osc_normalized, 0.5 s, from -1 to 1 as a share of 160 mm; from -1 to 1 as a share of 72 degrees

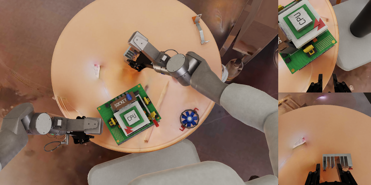R 517 -77 83, 55 44 -71, 61 -79 -1, 38. L 301 141 99, -18 -46 -87, -93 36 0, 21. Camera 113 32 1304, 22 -7 -97, -30 -95 0

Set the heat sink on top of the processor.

[0.040, 0.033, -0.052, 0.000, 0.000, 0.000, -0.10, 0.000, 0.000, 0.000, 0.000, 0.000, 0.000, 0.38]
